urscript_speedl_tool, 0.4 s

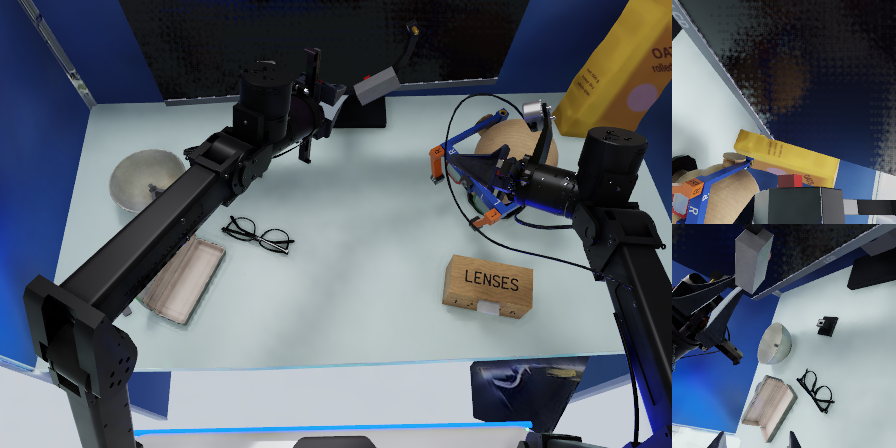R 174 567 393, -81 27 52, 47 83 30, 31. L 7 565 518, 56 35 75, 13 -93 33, 10. Camera 864, 0 89 46, 100 0 0

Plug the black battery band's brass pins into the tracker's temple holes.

speedl(in_tool([0.010, 0.014, 0.048, 0.16, -0.66, -0.73]), a=5) # right
rq_move(168) # right
speedl(in_tool([-0.120, -0.072, -0.057, -0.55, -1.02, 0.87]), a=5) # left
rq_move(255) # left
